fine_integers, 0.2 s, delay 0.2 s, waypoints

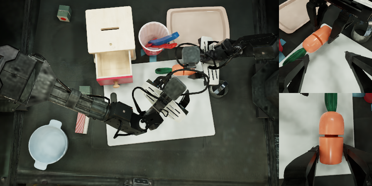R 58 -154 44, -4 46 -88, 99 12 2, 38. L -7 -107 91, 65 -54 -53, -64 -77 -1, 61. Camera -195 8 864, 20 0 -98, 3 -100 0
5761,-15425,4443,-18254,-20622,-4735,3814,-728,-10699,9074,23417,-8570,13039,6130

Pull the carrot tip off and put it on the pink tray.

6723,-16247,4266,-14622,-22632,-3657,0,1088,-12052,8802,23567,-8675,13014,6130
